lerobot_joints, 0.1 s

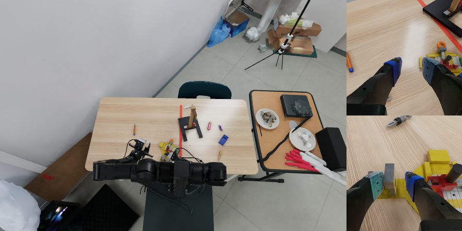R joints 8 11 -68 55 9 6 23, 184 109 38, 39 86 -34, 91 -41 0, 26. L joints 17 -87 48 111 -64 13 -30, 235 209 171, 80 -37 -48, -42 -91 -1, 25. Camera -160 24 1328, 46 2 -89, 4 -100 0
{"right_j1.pos": 8.2, "right_j2.pos": 11.3, "right_j3.pos": -67.5, "right_j4.pos": 55.3, "right_j5.pos": 8.9, "right_j6.pos": 5.5, "right_j7.pos": 22.8, "right_grip.pos": 27, "left_j1.pos": 16.6, "left_j2.pos": -86.7, "left_j3.pos": 48.2, "left_j4.pos": 111.3, "left_j5.pos": -63.9, "left_j6.pos": 13.1, "left_j7.pos": -29.9, "left_grip.pos": 27}

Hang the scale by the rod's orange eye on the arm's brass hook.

{"right_j1.pos": 8.4, "right_j2.pos": 10.8, "right_j3.pos": -67.7, "right_j4.pos": 54.3, "right_j5.pos": 8.8, "right_j6.pos": 6.2, "right_j7.pos": 22.8, "right_grip.pos": 0, "left_j1.pos": 16.6, "left_j2.pos": -86.7, "left_j3.pos": 48.2, "left_j4.pos": 111.3, "left_j5.pos": -63.9, "left_j6.pos": 13.1, "left_j7.pos": -29.9, "left_grip.pos": 25}
